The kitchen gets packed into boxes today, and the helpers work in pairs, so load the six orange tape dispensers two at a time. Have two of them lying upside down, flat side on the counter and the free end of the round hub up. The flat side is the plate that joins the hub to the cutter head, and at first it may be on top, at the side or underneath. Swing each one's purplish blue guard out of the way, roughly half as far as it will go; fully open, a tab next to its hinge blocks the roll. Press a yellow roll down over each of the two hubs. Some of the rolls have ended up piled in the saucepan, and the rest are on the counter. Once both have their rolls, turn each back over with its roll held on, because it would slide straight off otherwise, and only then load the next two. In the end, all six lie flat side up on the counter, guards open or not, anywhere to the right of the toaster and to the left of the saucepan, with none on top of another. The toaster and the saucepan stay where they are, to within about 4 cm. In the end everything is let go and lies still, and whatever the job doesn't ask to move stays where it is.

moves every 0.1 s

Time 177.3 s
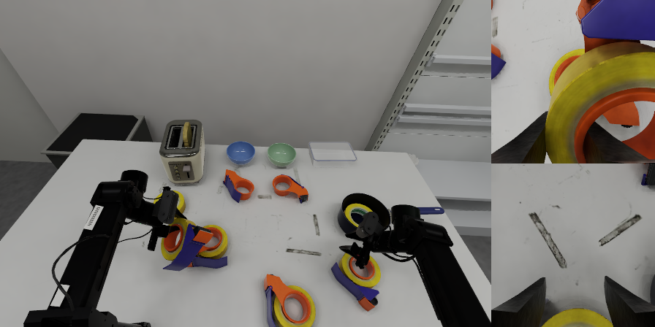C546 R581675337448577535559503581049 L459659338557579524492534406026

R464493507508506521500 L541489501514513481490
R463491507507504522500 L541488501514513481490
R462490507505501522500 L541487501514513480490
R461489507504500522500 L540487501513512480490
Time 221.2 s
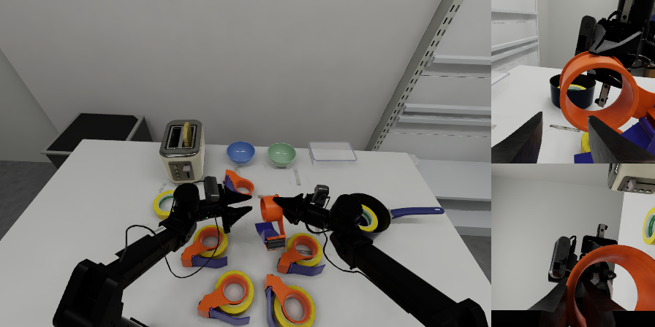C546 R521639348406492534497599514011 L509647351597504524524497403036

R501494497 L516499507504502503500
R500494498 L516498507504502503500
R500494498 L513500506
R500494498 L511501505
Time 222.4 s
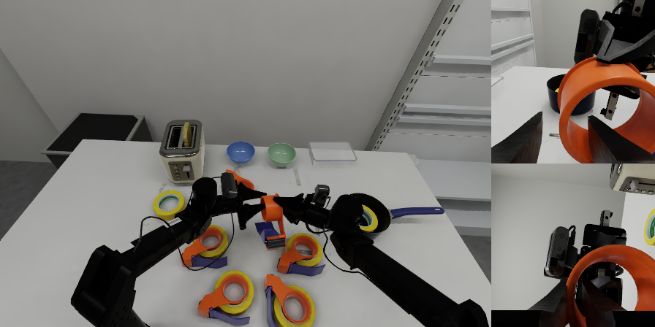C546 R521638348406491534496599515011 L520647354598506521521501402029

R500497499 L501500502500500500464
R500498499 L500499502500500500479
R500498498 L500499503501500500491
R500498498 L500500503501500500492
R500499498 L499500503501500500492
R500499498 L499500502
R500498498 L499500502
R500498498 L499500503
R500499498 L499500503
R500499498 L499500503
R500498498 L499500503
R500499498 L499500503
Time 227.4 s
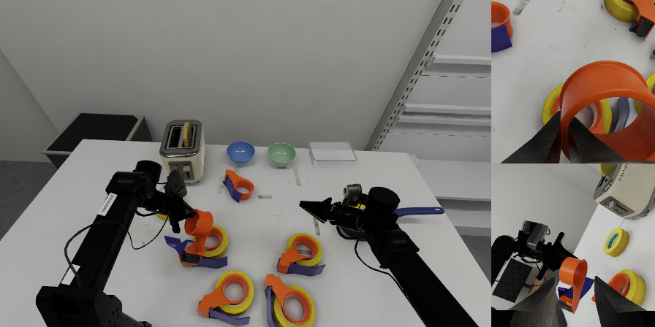C546 R540635344407508536525585546031 L464657345559577522540495409007

R501502502 L479498488493499508494
L479499488493499509494
L474500488492498511494
L479500489493498509494
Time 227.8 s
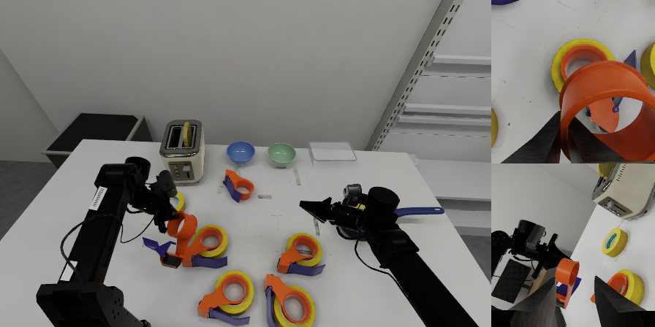C546 R540636344407509536526585546031 L452658342544588518544496410007

L480504488493498509494
L476508488492498510494
L479508490493498509494
L480513491494498508494
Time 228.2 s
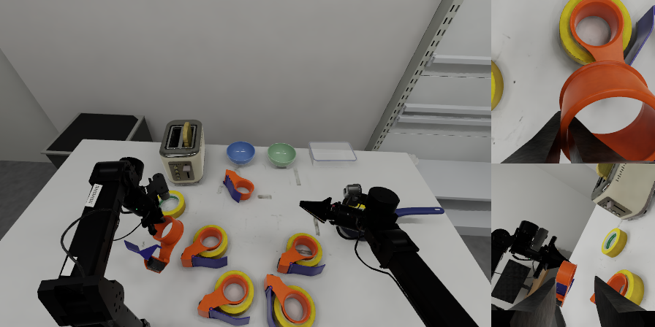C546 R540636344407509536526585546031 L442661340530595512547497412007

L479517491494497509494
L478519490493497510494
L479521491494497510494
L478525492494497509494
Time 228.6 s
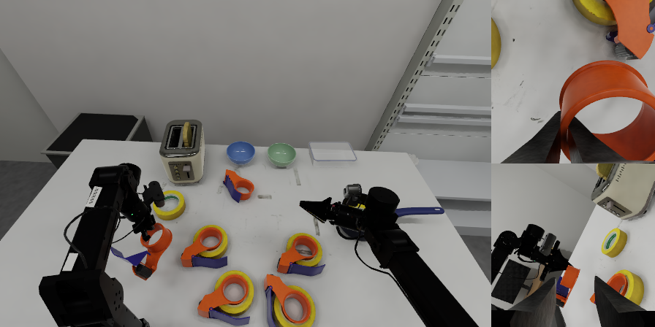C546 R540636344407509537526585546031 L432669337514599506551498414007

L477527492494497510494
L487517494496499506494
L491520495497499504494
L490527494497498504494
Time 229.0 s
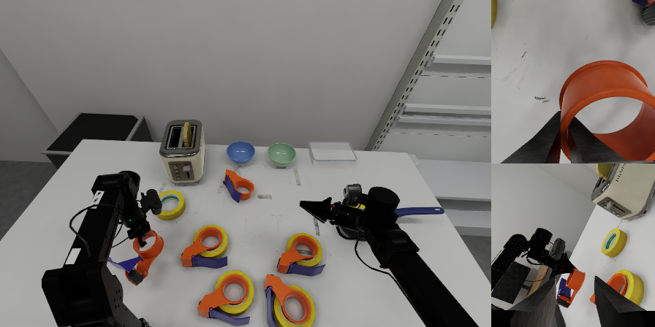C546 R540636344407509537526585546031 L424678336503600501553499415007

L489526494496498505494
L496523497
L502523498
L505522498
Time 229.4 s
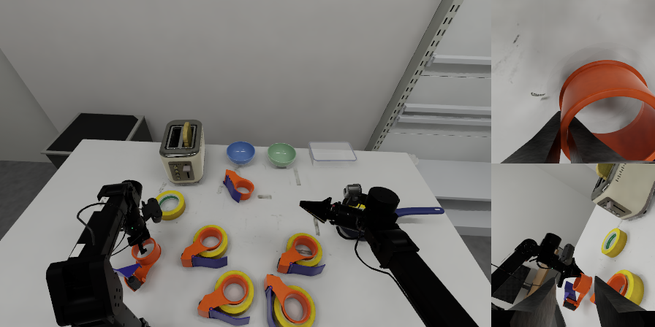C546 R540636344407509537526585546031 L421687335497600499554500416007

L505517499
L505510499
L506508498
L506509497
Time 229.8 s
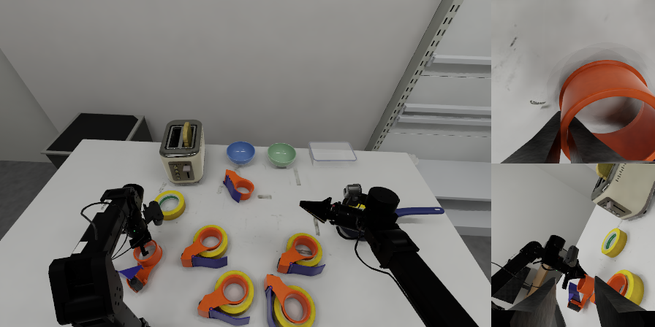C546 R540636344407509537526585546031 L420691335497600499554501416007

L506509496
L506509497
L506509497
L506509497
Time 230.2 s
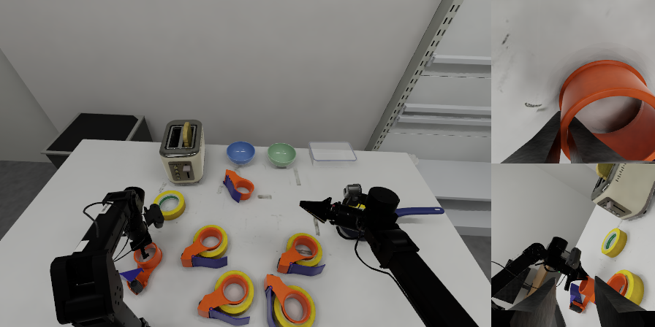C546 R540636344407509537526585546031 L420694334496600498554501416007

L508508498500500496494
L510506500500500496520
L510504500500500495520
L509503499500500496515
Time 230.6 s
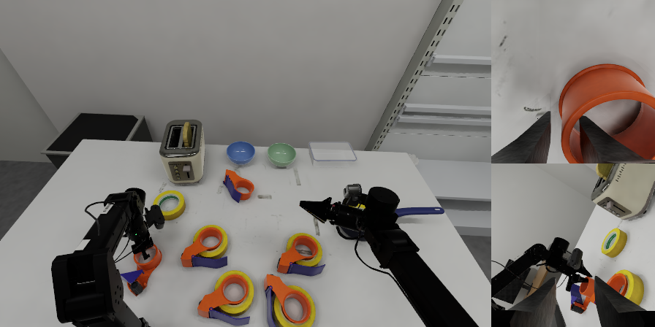C546 R540636344407509537526585546031 L420695335496600499554501416023

L508502498500499496500
L508502497499499496500
L508501497499499496500
L508501497499499496500
L508501498500499496500
L508501498500499496500
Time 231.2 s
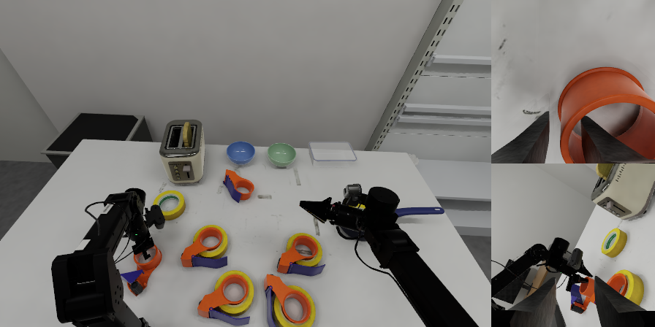C546 R540636344407509537526585546031 L421696335498600499554500416026

L506501498
L505501498
L505501498
L505500498
L505500498
L505500498
L505500499
L505500499
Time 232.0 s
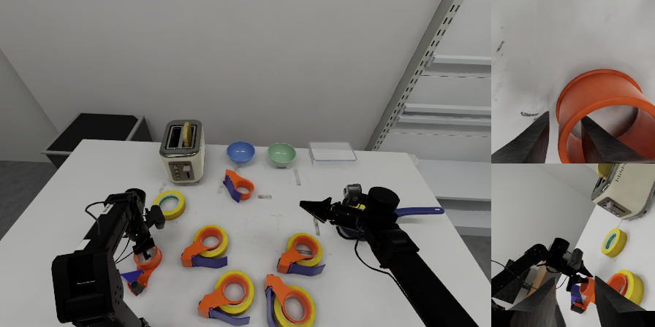C546 R540636344407509537526585546031 L421696335499600499554500416026

L504500499
L503500499
L503500499
L503500499
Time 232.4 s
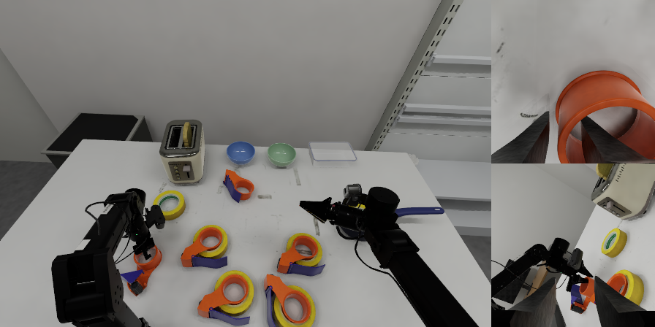C546 R540636344407509537526585546031 L421696335499600499554500416026

L502500499
L502500499
L502500499
L502500499
L502500499
L502500499
hold
L501483499
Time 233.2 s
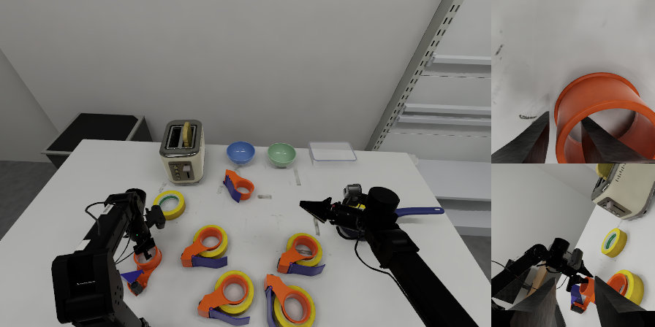C546 R540636344407509537526585546031 L422695334500600499554499416026

L500466499
L512460508501500499500
L523465515502500497500
L531478519502500496506
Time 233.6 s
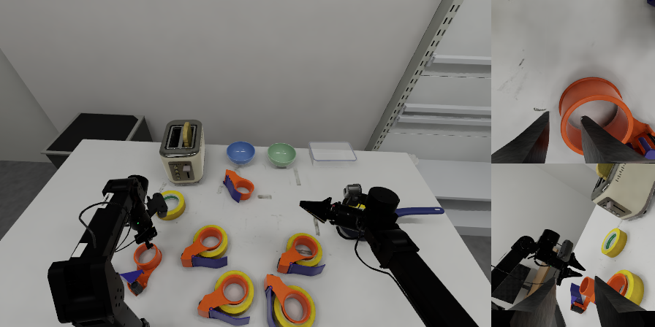C546 R540636344407509537526585546031 L428682339502600502554500416027

L531486520502499496506
L531490520502498496500
L519493513502498497500
L519495514503498497500
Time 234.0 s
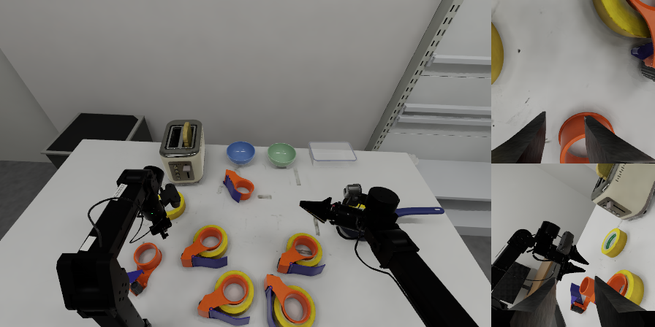C546 R540636344407509537526585546031 L438678344506600504555500416031

L524494519503498497500
L532493524504499496500
L519496516503499498500
L518498517503498498500
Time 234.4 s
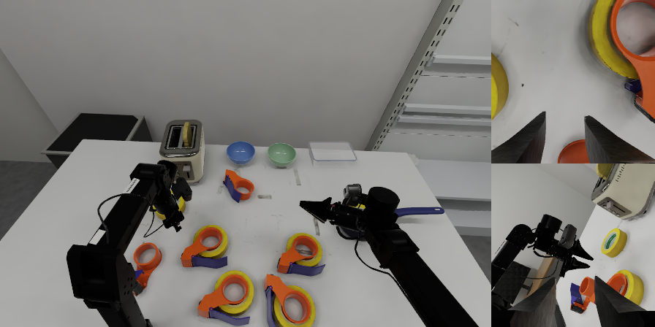C546 R540636344407509537526585546031 L447677350510599507555500417031

L524497521503498497500
L532497526504499496500
L521498517503499497500
L519499518504499497500
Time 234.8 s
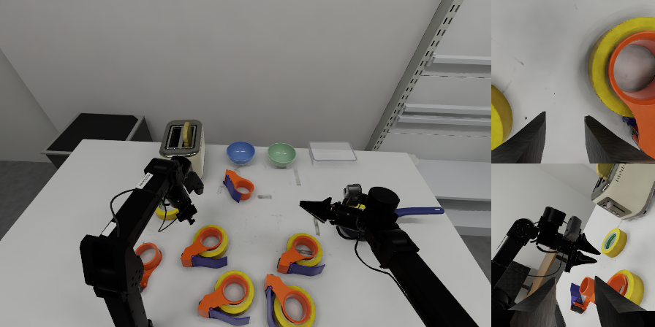C546 R540636344407509537526585546031 L456676356513599510556500417031

L524499522504499497500
L532500526505499496500
L521500517503499497500
L520499518503498497500
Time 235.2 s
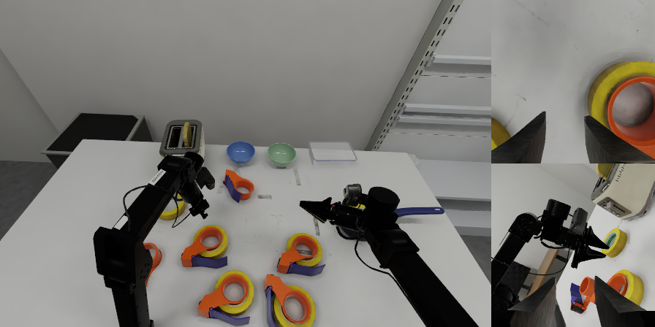C546 R540636344407509537526585546031 L466676363517598513557501418031

L524499523504498497500
L532501526505499496500
L521501517504499498500
L520500518504499498500
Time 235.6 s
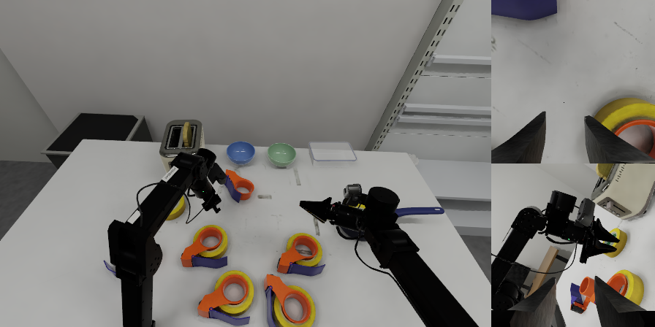C546 R540636344407509537526585546031 L475677369521596517557502418031

L524499523504499497500
L531502527504499496500
L521502518503499497500
L520502517503499497500
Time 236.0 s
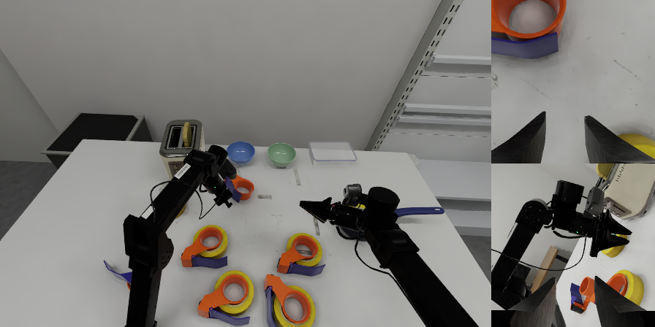C546 R540636344407509537526585546031 L485677376524595520558502418031

L524502523505498497500
L531506526505499497500
L522505517503499498500
L520505518504499497500
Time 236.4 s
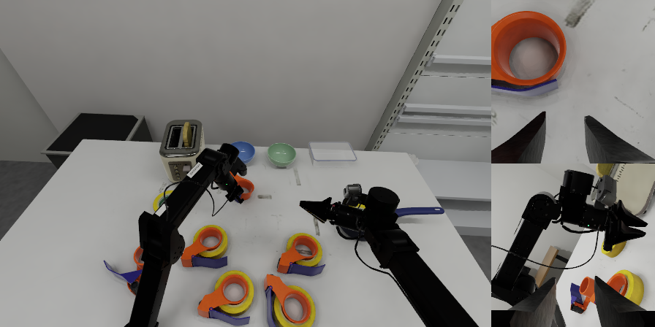C546 R540636344407509537526585546031 L494679381527593523558503418031

L522505523506498496500
L527508524506499496500
L522507518504499497500
L517504516506499497500
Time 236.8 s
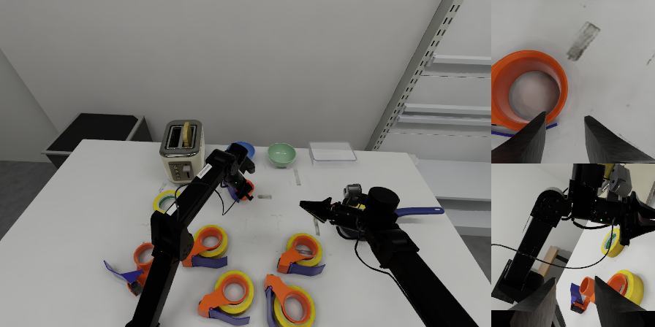C546 R540636344407509537526585546031 L503681388532591528559504419031

L513503516507499496500
L512504515507499496500
L511502513506499497500
L510500511506499497500
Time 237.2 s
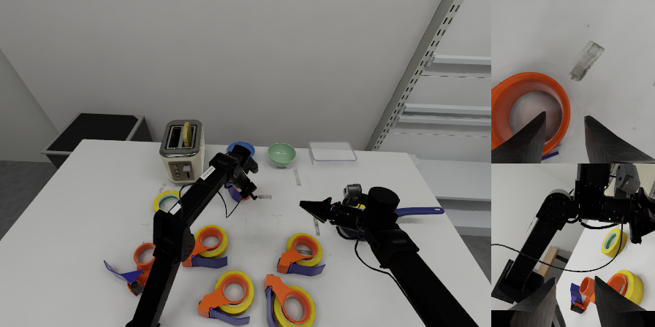C546 R540636344407509537526585546031 L507682391535588533560507420031

L508500510505499497500
L507501510505499498500
L507500510505499498500
L507501509505500498500
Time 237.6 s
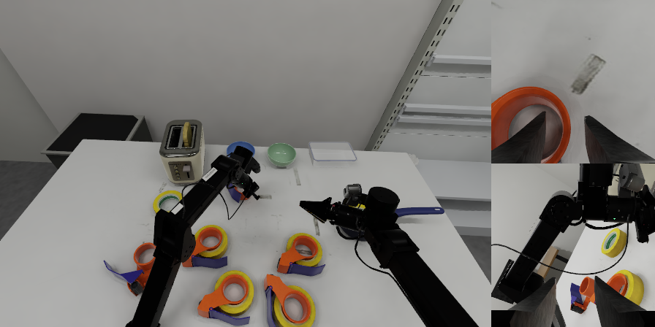C546 R540636344407509537526585546031 L509683393537585537560508421031

L505501508504500498500
L503499507503499499500
L501498505
L501498505
